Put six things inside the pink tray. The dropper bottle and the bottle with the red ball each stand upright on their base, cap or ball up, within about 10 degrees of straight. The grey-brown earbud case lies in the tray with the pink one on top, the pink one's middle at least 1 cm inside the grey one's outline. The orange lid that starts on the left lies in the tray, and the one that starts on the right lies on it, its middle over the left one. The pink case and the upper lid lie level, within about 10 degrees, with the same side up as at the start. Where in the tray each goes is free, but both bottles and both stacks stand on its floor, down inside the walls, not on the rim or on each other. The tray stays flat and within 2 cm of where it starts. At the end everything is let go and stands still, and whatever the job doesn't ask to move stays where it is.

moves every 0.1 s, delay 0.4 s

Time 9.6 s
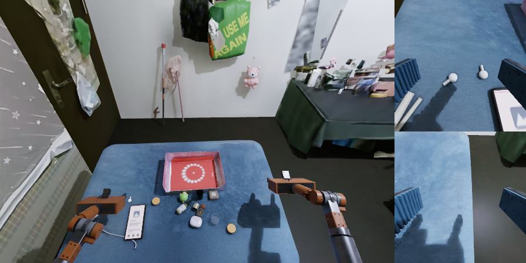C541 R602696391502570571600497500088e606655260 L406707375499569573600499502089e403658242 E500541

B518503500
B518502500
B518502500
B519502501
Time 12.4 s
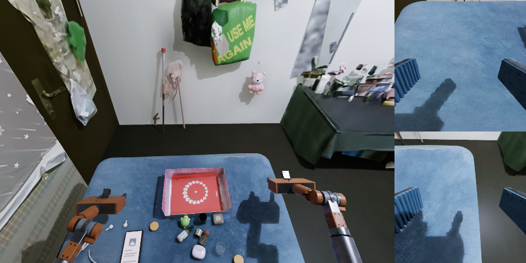C540 R601693390501570571600497501088e606652259 L405704372499569573600499503089e403655239 E500545

hold
L512499494496503501500
L525499489492506501500
L541497482486511501488
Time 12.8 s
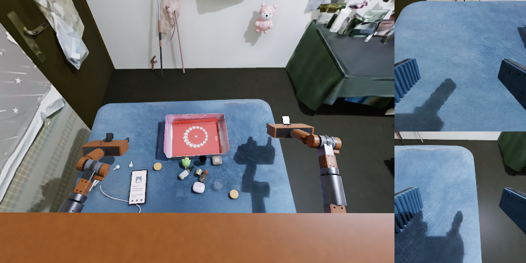C557 R602689383502570571600497500088e606648252 L406699367499569573600499502089e403650235 E500557

L553496474481515502488
L558494474478518504484
L559495474476519505488
L560492476476520508483
L560493475476521510487
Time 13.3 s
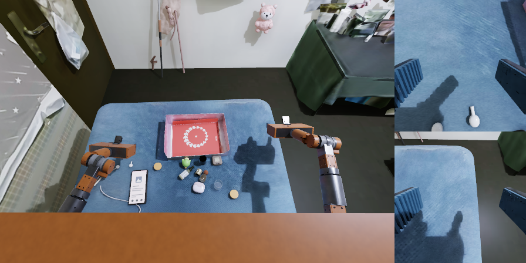C557 R602689383502570571600497500088e606648253 L423700357508583555599500486079e403650243 E500557

L560492476477520511488
L560493475478520513492
L560493475481519514500
L560493475483518515500
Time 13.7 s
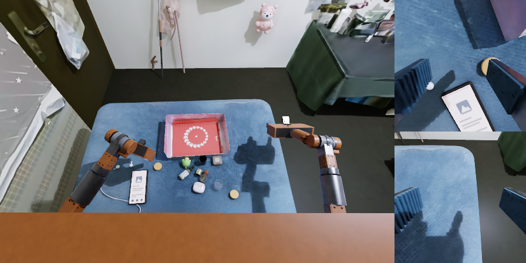C557 R602689383502570571600497500088e606648252 L448699344507599515590500456058e413646263 E500557

L552497478487514512500
L544499482491510509500
L525506490495505505500
L511510497
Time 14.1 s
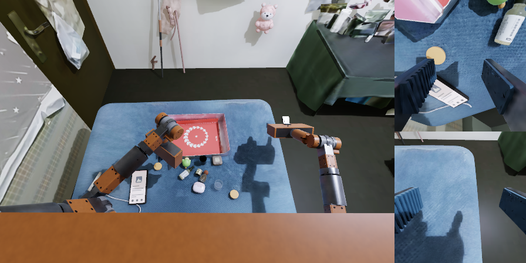C557 R602689383502570571600497500088e606648252 L477697330482597482572500430051e438634282 E500557

L504506499
Le496500503
Le495501503
hold
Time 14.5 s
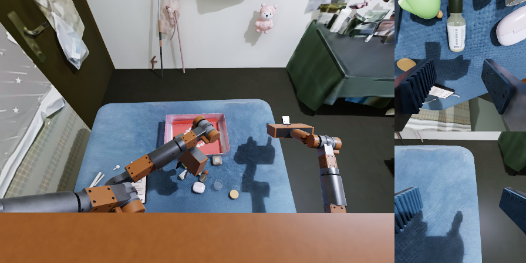C557 R602689383502570571600497500088e606648252 L486700326475594477566500425051e451627287 E500557

hold
hold
hold
hold
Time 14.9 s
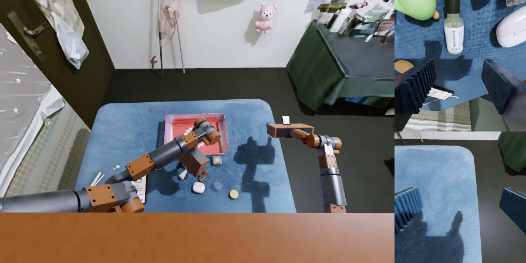C557 R602689383502570571600497500088e606648252 L487700325475594477566499425051e450626287 E500557

L499510504
L498520508
L498523505500499499500
L499524502
L500520500
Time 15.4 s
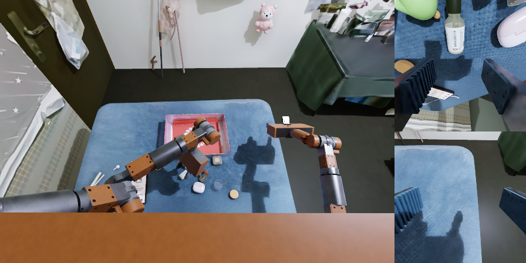C557 R602689383502570571600497500088e606648252 L487702327475594478567500425051e451626288 E500557

L500516499
L500511500
L500506500
L500503500500500500460e497497506
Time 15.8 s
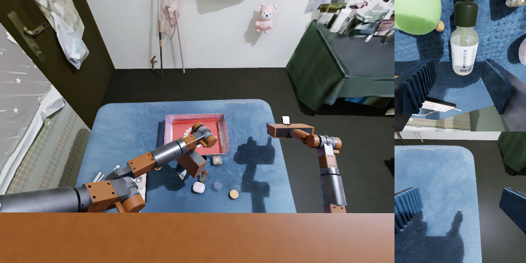C557 R602689383502570571600497500088e606648252 L486713328476594477567499426051e452624290 E500557

L500501500500500500460e496498506
L499500502500501501460
L499500500500500500473
L500499500500500500474
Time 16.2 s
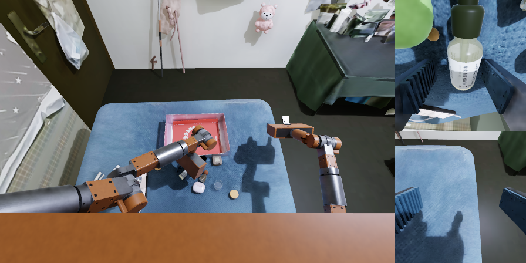C557 R602689383502570571600497500088e606648252 L487716327477594476567498426040e452622291 E500557

L500500500500500500474
L500500500500500500474
hold
hold
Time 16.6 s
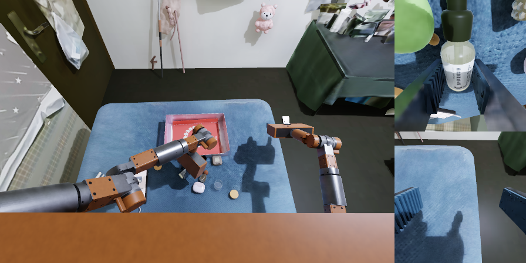C557 R602689383502570571600497500088e606648252 L486715329476594477567499426027e452622292 E500557

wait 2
L500487500
L501474501
L503469521508494493490
L504466539516489485490
L501478546521486482490
L503490548524484481490
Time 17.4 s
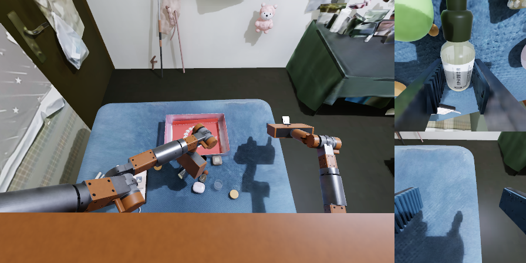C557 R602689383502570571600497500088e606648252 L487710328476594477567498426027e448625291 E500557

L501497544524484482490
L501499543525485484490
L501498542526485486490
L501499541527484487490
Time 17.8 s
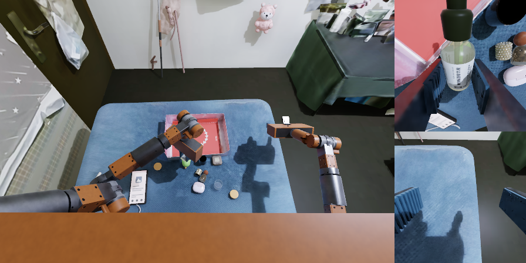C557 R602689383502570571600497500088e606648252 L489698349504600506581500441027e436633286 E500557

L502500539528484489490
L502501539528484491490
L500508539527485494490
L503509521515492497490
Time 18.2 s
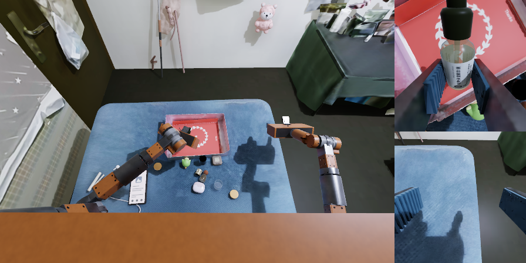C557 R602689383502570571600497500088e606648252 L490696370520584550593500463027e428641273 E500557

L500508519512493499490
L502505521514493498490
L503516513511494499490
L501516509509496499490
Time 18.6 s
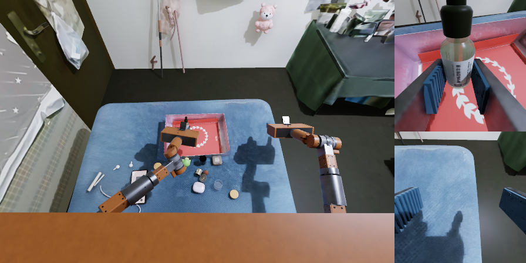C557 R602689383502570571600497500088e606648252 L490699384513560579599501483027e433644265 E500557

L502519514514495499490
L501522511511495500490
L501520508507499500490e517497528
L502513505
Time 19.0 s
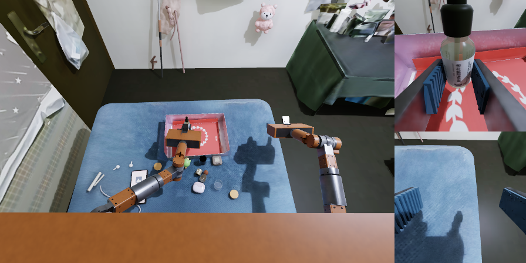C557 R602689383502570571600497500088e606649253 L490704391506543590600500493027e439640273 E500557

L500510501
R500496499 L500503501
R501495499 L502498502
R501496500
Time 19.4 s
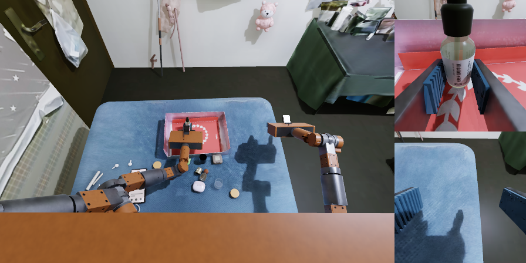C557 R599689382502570571600497500088e603650252 L488711394503534594600500497027e442633286 E500557

R500497500
hold
hold
hold
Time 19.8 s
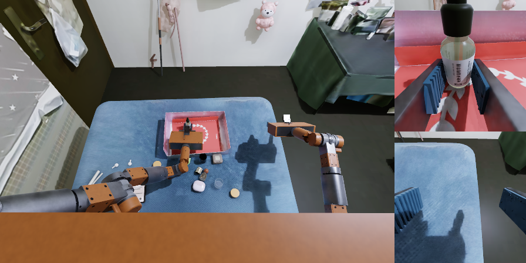C557 R599687382502570571600497500088e603650252 L489709395504533594600499496027e445629289 E500557

hold
L500501500500500501517
L500500500500500501517
L500499500500500500513e497504497
Le497503497
hold
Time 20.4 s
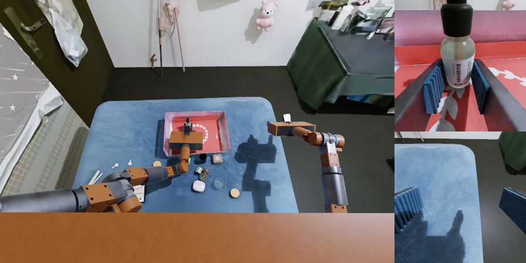C557 R599687382502570571600497500088e603650252 L488710394503534594600501496030e444629288 E500557

hold
hold
hold
hold
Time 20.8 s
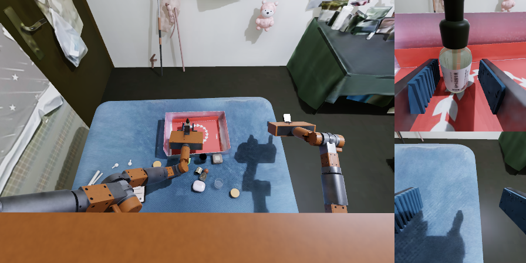C557 R599687382502570571600497500088e603650252 L488710394503534594600501497043e444630288 E500557

hold
hold
hold
R489501495499500501500 L500489494
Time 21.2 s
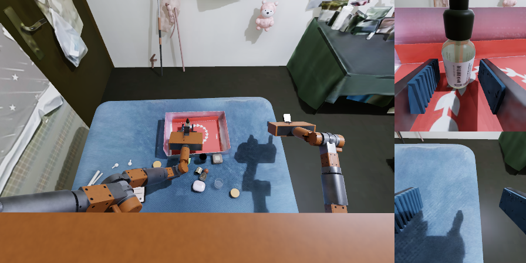C557 R599687382502570571600497500088e603650252 L489710394503534594600500497043e444630287 E500557

R478503489497499503500 L500478488
R462504481495498502492 L488470471496501499500
R451505474493498500492 L478465461493504500500
R444505472492497500489 L472474462490505500500e490522423
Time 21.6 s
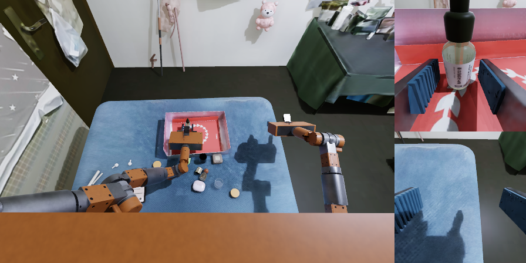C557 R599686381503571571600498499088e601650251 L491705395504533594600501495043e442634280 E500557

R467502485495498500492 L474487470491505500500
R466503485495498501500 L470487471490507501500
R476503488496499500500 L478491477492506500500
R465502484495498500492 L473490472489510501500
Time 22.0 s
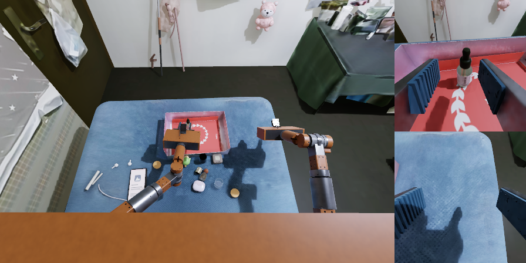C557 R579689371499578563600499502077e592651250 L483694382508543590600501491043e432648254 E500557

R452505474491498499492 L457490461482514504500
R441504472490497500493 L450486459483516506500
R442505472490496500500 L449485460483515507500
R442505472492496500500 L450485461484514508500
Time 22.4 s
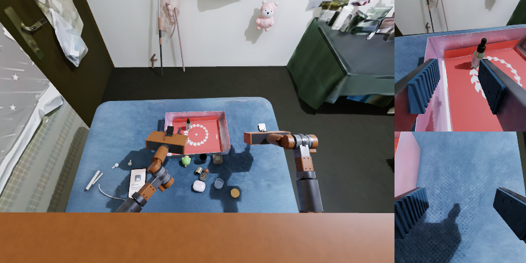C557 R568690365499582557600499504070e582651249 L471690370518557580598499479043e417651244 E500557

R444504472492497500500 L451484463486513508500
R452507477493498500500 L457489469490509507500
R460509483496499500500 L465490476493507505500
R476511491 L475493482496504502500
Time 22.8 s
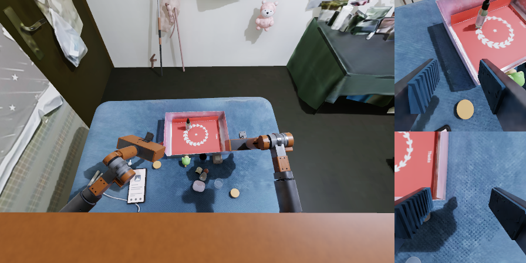C557 R542692352497590544600499509063e569649249 L450684351527578556590499457043e386649249 E500557

R490513498 L482495489e487496489
R497508499 L491498494e496500492
R500502499 L497501498
hold
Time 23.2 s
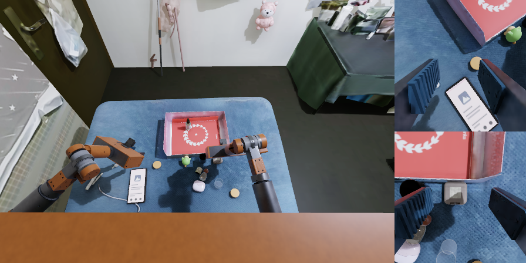C557 R525696345496593538599500512063e559647248 L435679340526586544585500448043e368643252 E500557

hold
hold
R500511505500501500505
R501520509499502500505
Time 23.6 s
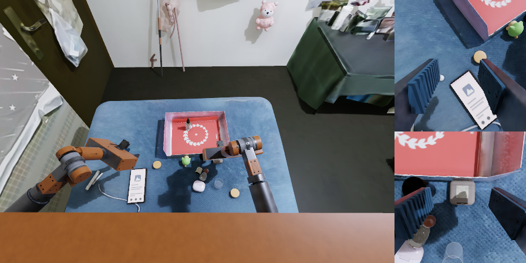C557 R525698345496593537599500511063e559647248 L433679338527586543585500447043e366642250 E500557

R502524505
R501526502500502500500
R501523500
R500518499
R500512499
R500507499
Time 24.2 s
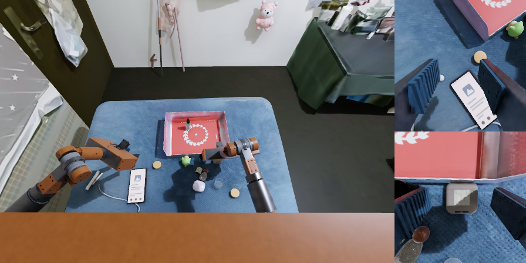C557 R525708348497593537600500509068e559647249 L433679338527586543585500447043e366642250 E500557

R500504500500500500460
R501502500500500500460
R501500500500500500460
R500500500500500500460
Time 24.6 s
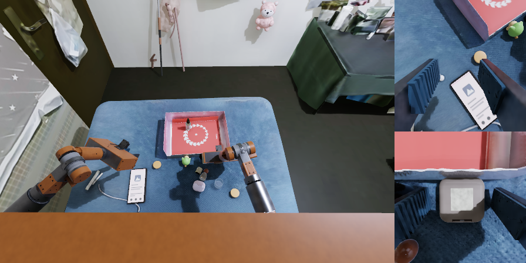C557 R525713347497593537600500508068e560647248 L433679338527586543585500447043e366642250 E500557

R500500500500500500460
R500500500500500500460
R501490499
R501479498
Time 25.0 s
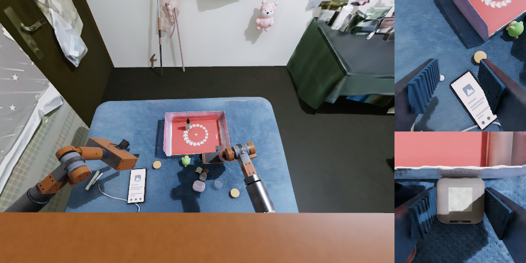C557 R525714347497593537600500508047e560647248 L433679338527586543585500447043e366642250 E500557

R500463501
R498449503
R483469522501503500490
R469493541501506500490
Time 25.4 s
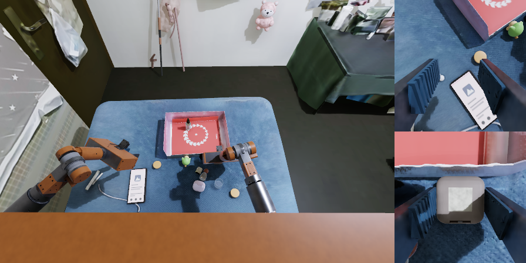C557 R526710346497593536600500507047e559647249 L433679338527586543585500447043e366642250 E500557

R468510542500505500490
R470519540501505501490
R479523528500504500490
R487523518
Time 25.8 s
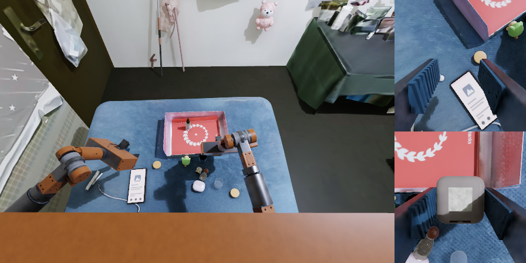C557 R518699357500593537600499502047e553642259 L433679338527586543585500447043e366642250 E500557

R493520509
R498516503
R500510502
R500507500
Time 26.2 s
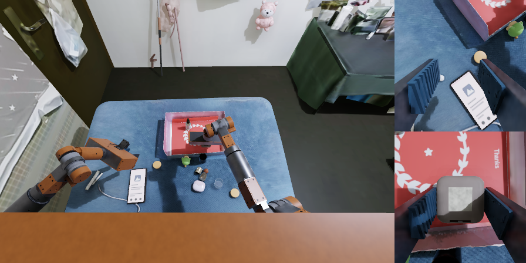C557 R511708368501593537600499498047e549636271 L433679338527586543585500447043e366642250 E500557

R500503500
hold
hold
hold
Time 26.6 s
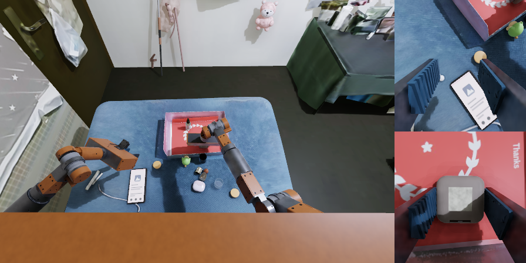C557 R509712369501593537600500498047e548634274 L433679338527586543585500447043e366642250 E500557

R500500500500501500517
R500500500500501501517
R499500500500500501513
hold
hold
